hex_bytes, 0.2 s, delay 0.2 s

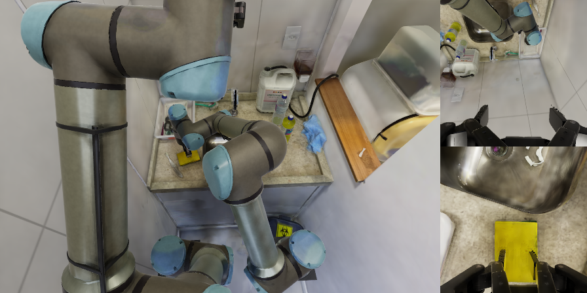R -182 1005 623, 0 100 0, 34 0 -94, 36. L -37 273 489, -8 71 70, -100 -10 -2, 88. Camera 1062, -1 84 55, 100 2 0

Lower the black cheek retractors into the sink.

8016FE72F806799870956800800800800800800000
